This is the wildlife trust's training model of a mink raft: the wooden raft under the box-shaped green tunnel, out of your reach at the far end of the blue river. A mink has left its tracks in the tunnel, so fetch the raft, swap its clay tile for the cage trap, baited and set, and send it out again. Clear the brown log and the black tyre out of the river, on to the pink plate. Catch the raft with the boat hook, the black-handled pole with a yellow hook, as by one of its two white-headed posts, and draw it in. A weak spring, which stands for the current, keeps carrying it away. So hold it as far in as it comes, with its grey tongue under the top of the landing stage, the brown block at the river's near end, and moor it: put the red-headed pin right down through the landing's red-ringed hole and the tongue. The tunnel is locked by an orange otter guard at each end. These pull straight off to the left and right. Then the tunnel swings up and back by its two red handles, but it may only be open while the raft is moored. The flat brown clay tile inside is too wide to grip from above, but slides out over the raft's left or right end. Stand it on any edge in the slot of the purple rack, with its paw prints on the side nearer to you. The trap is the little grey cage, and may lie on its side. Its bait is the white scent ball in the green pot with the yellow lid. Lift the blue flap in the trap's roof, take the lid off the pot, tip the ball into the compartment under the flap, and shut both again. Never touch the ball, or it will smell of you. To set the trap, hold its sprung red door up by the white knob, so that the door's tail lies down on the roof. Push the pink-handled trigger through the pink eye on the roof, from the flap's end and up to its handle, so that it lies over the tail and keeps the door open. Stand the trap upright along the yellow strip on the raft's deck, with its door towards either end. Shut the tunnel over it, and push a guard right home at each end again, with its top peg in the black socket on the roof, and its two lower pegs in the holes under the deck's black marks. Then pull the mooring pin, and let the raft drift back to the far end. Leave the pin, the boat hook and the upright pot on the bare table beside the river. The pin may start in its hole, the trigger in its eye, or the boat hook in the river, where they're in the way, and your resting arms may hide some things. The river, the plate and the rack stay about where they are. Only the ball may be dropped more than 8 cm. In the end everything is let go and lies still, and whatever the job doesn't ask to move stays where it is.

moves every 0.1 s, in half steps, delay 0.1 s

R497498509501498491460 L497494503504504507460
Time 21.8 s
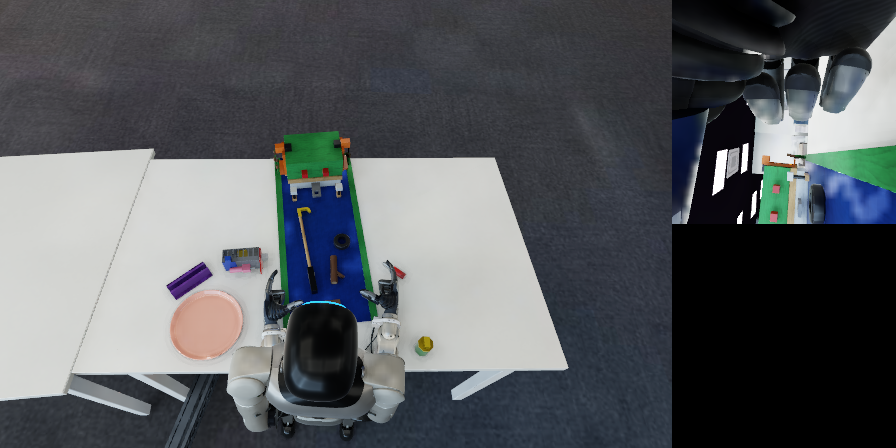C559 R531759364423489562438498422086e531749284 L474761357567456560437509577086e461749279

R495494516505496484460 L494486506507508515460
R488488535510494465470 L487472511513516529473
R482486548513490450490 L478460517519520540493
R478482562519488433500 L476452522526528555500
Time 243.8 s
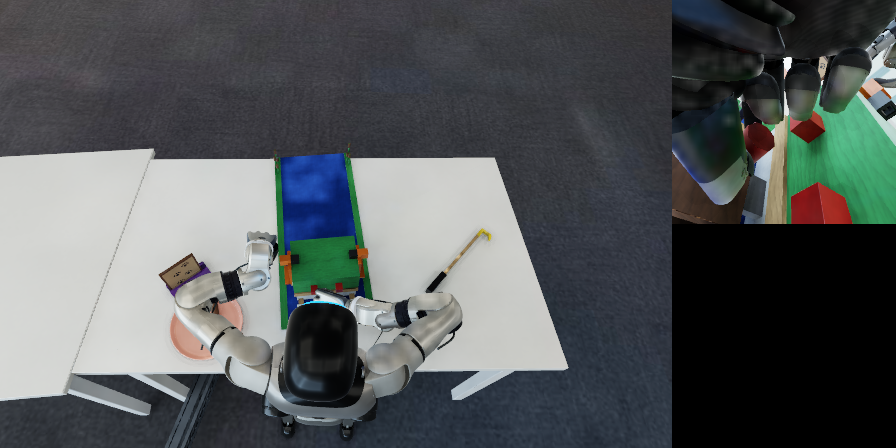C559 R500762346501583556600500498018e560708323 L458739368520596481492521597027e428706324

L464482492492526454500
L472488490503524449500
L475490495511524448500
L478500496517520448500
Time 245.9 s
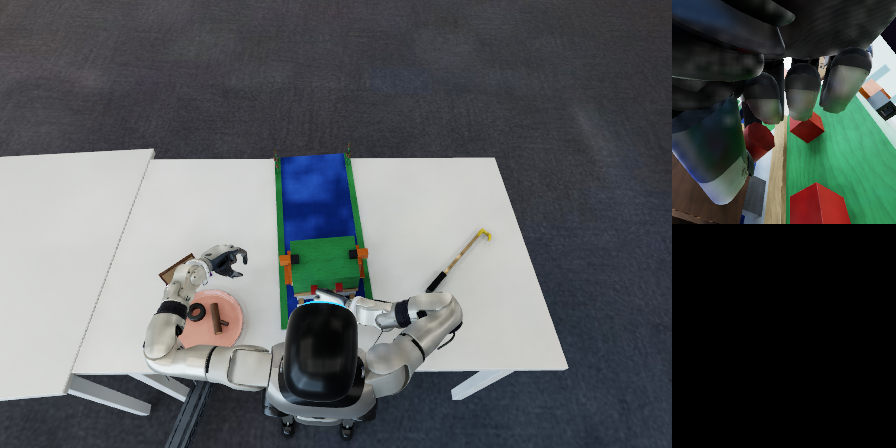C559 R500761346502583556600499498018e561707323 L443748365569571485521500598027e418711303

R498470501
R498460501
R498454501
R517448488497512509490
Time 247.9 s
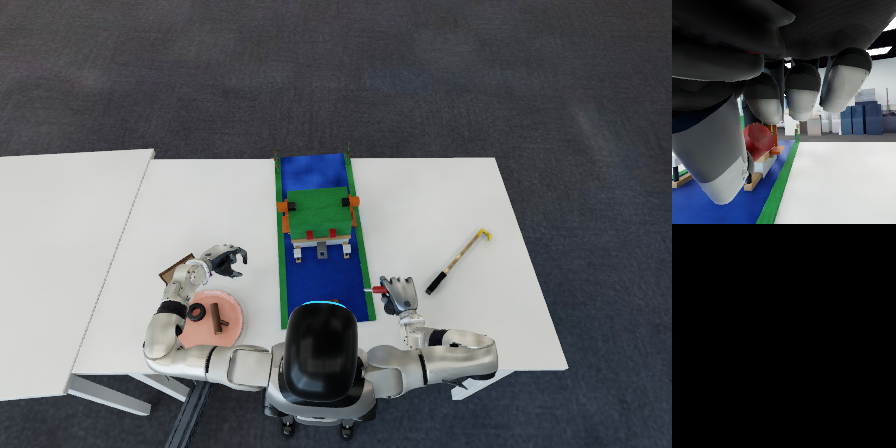C559 R537751352467584542499544410018e573702300 L443748365568571485521500598027e418711303

R540546521483562547490
R540546521483562547490
R542546520483562547490
R542546520483562547490
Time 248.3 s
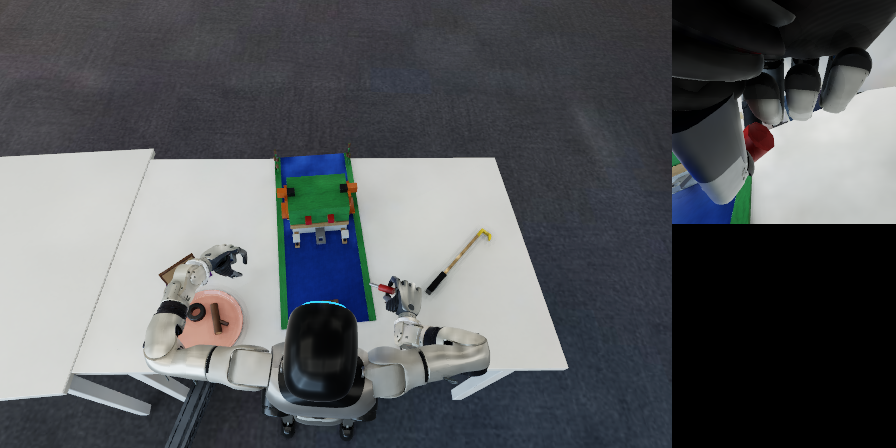C559 R542759356458578547457528414018e571709303 L443748365568571485521500598027e418711303

R540546521485562547490
R537552518486556542490
R536556516487552540490
R528552510493534523490
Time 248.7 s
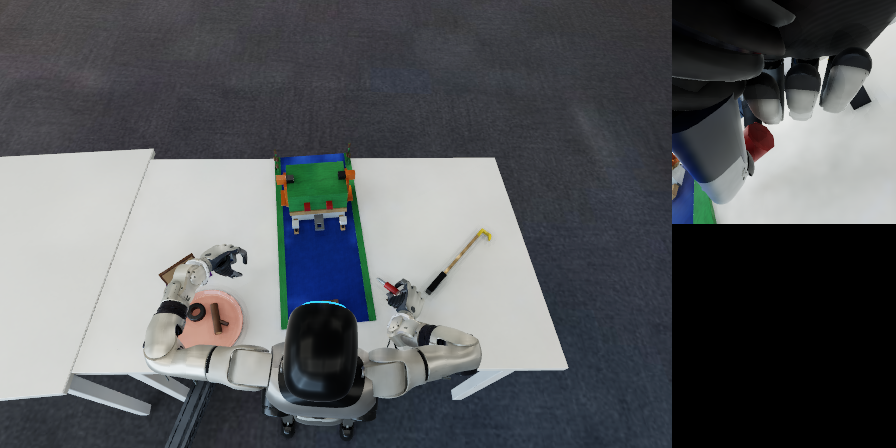C559 R546768359454571554426504432018e569716304 L443748365568571485521500598027e418711303

R520548504497516509490
R515530500
R512514498
R507504496
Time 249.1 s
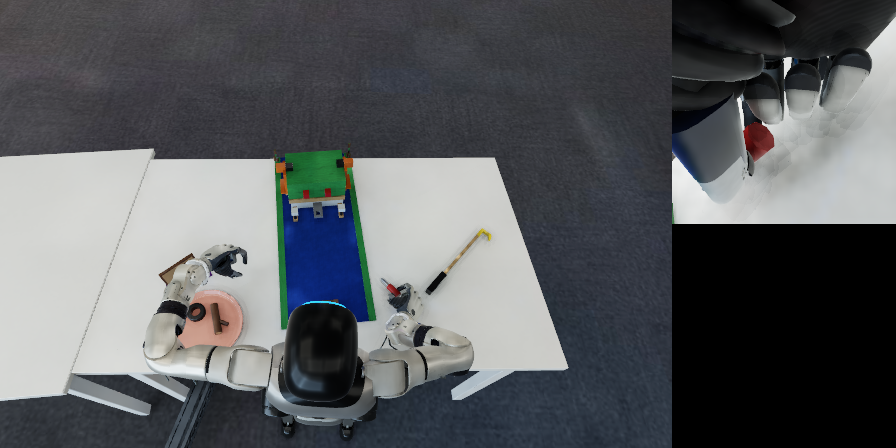C559 R548774360454569556421498438018e568720305 L443748365568571485521500598027e418711303

R505506494
R505504494
R505504494
R505504496
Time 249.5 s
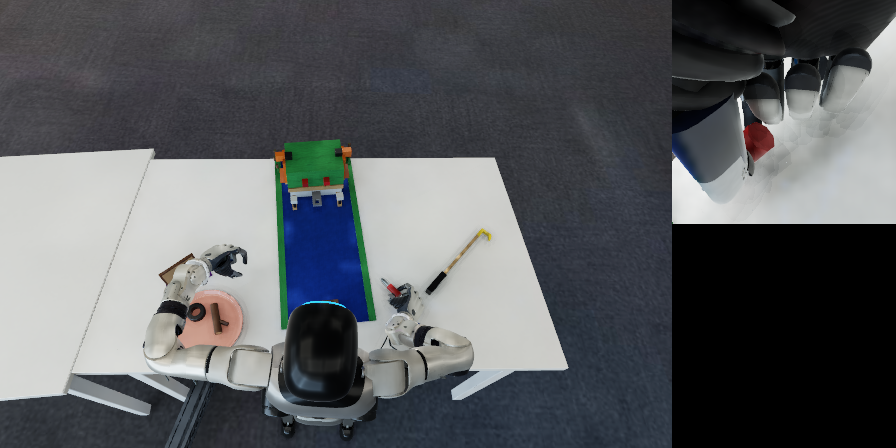C559 R548774359454569556422498438018e568720305 L443748365568571485521500598027e418711303

R504502499
hold
hold
hold
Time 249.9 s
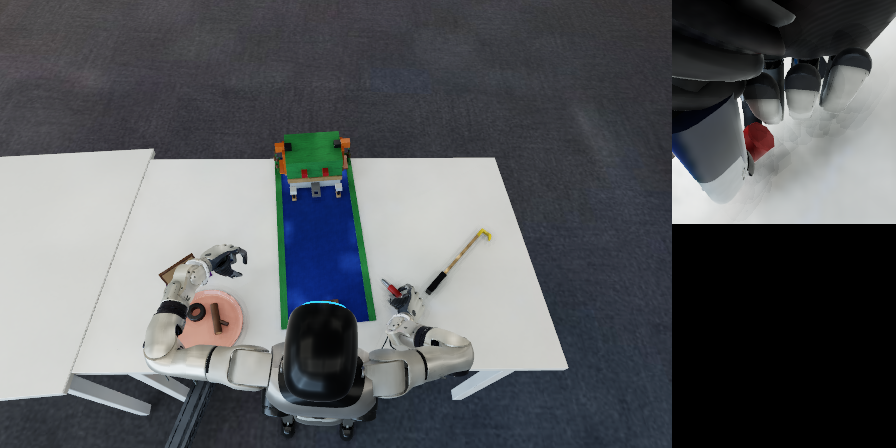C559 R549774359455569556422499438018e568720305 L443748365568571485521500598027e418711303

hold
hold
hold
hold
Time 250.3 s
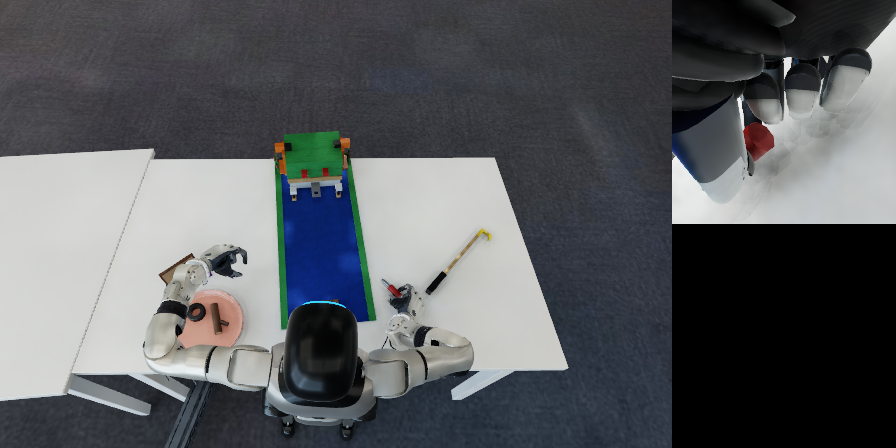C559 R549774359455569556421499438018e568720305 L443748365568571485521500598027e418711303

hold
hold
hold
hold
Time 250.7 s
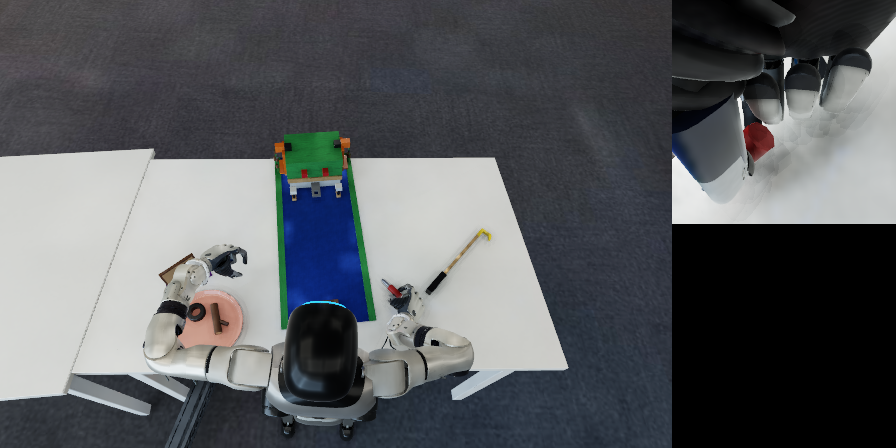C559 R549774359455570556421499438018e568720305 L443748365568571485521500598027e418711303

hold
R500500500500500500517
R500500500500500500517
R500500500500500500512
hold
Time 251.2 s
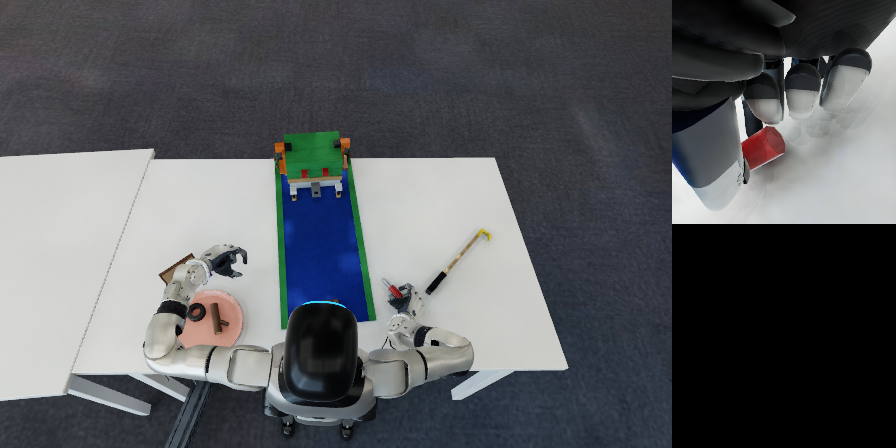C559 R549774359455570556421499438027e568720305 L443748365568571485521500598027e418711303

hold
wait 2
R499492498
R501482497
R497462497
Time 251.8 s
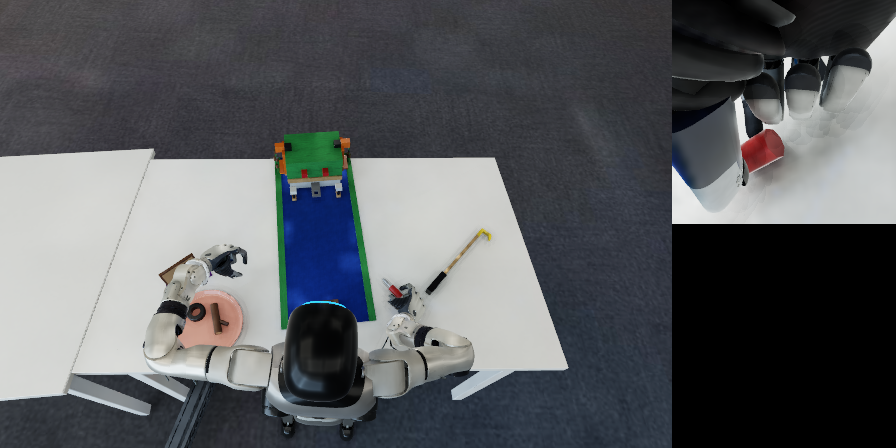C559 R549773359456570556422500438027e569719304 L443748365568571485521500598027e418711303

R494448495
R493432483
R489426472
R485450480
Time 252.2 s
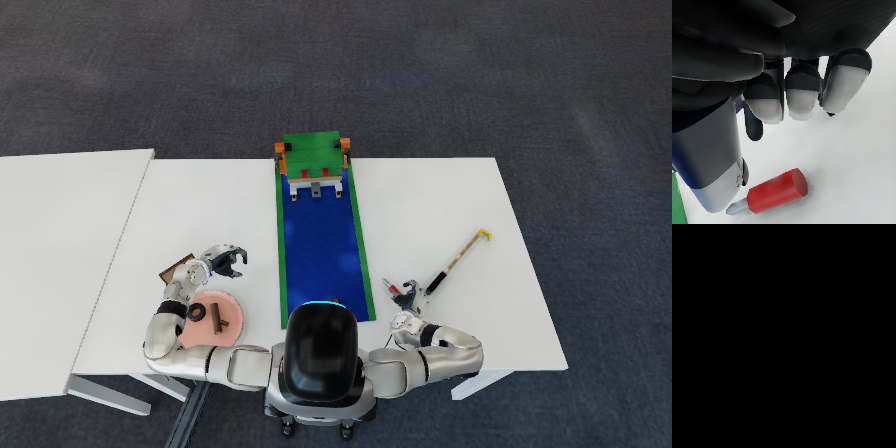C559 R551762357457570557421502438027e571713302 L443748365568571485521500598027e418711303

R484480490
R489498499
R494498500
R494498500
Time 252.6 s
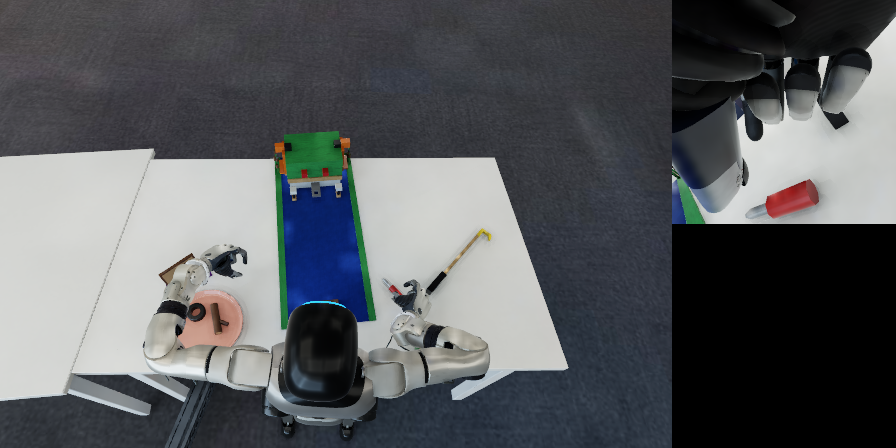C559 R549760356456570556422501438027e572709301 L443748365568571485521500598027e418711303

R494498500
hold
hold
hold
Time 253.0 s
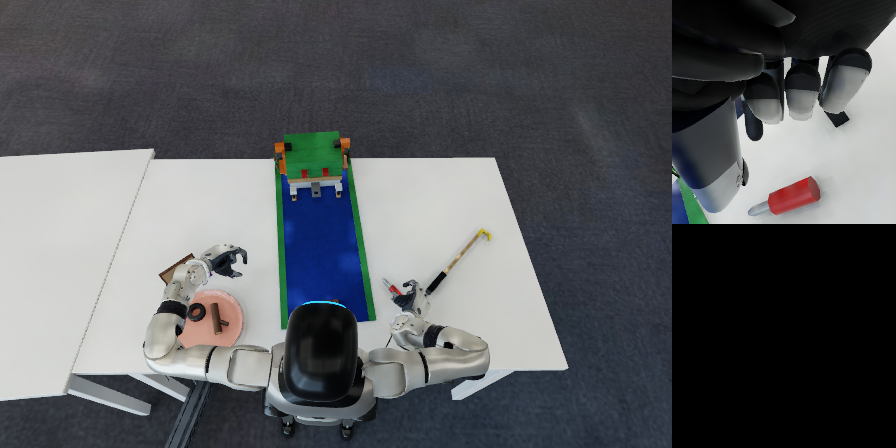C559 R549759356455570556422500438027e572709301 L443748365568571485521500598027e418711303

hold
hold
hold
hold
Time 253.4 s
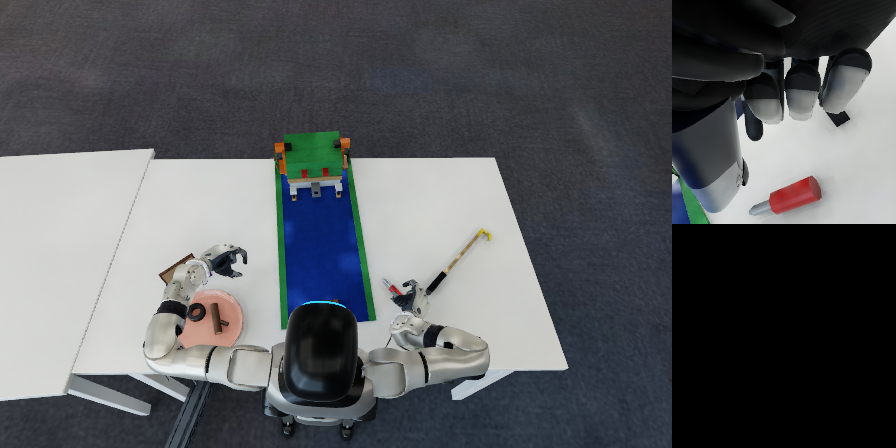C559 R549759356455570556422500438028e572709301 L443748365568571485521500598027e418711303

hold
hold
hold
hold
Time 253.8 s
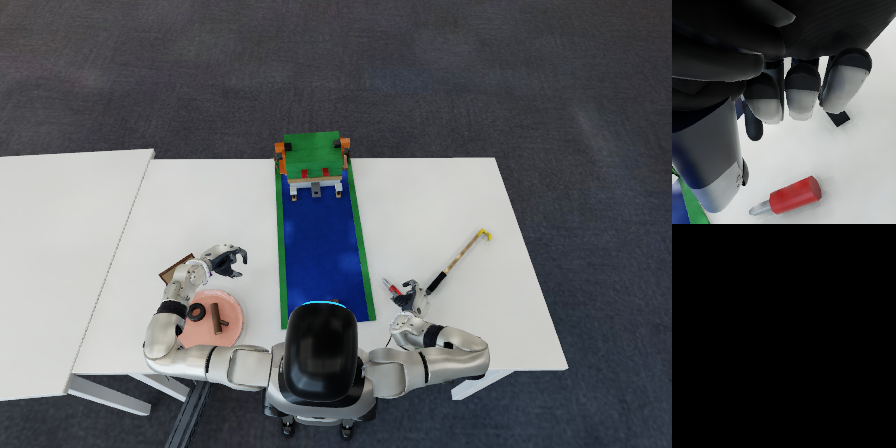C559 R549759356455570556422500438028e572709301 L443748365568571485521500598027e418711303

hold
hold
hold
hold
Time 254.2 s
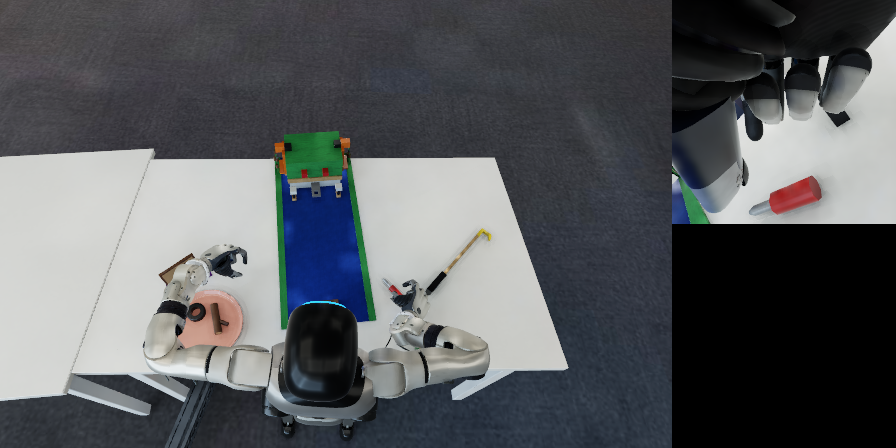C559 R549759356455570556422500438028e572709301 L443748365568571485521500598027e418711303

done
